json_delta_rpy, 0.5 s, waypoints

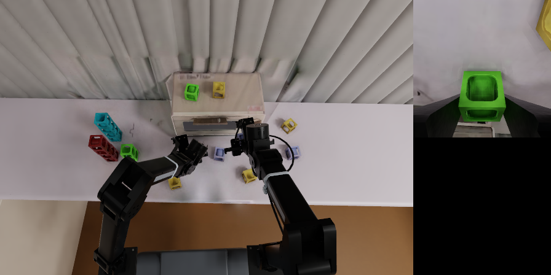R 391 -190 171, 58 10 -81, -16 99 1, 45. L 388 34 27, 49 11 -87, -21 98 0, 44. Camera 56 -47 960, 41 -1 -91, -1 -100 0

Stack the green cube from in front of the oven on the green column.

{"right": {"position": {"x": 1.2, "y": -8.2, "z": -71.3}, "rotation": {"roll": 0.2, "pitch": -1.5, "yaw": 1.4}, "grip": 0.29}, "left": {"position": {"x": -0.9, "y": 0.5, "z": 45.7}, "rotation": {"roll": 0.0, "pitch": 0.1, "yaw": -0.2}, "grip": 0.29}}
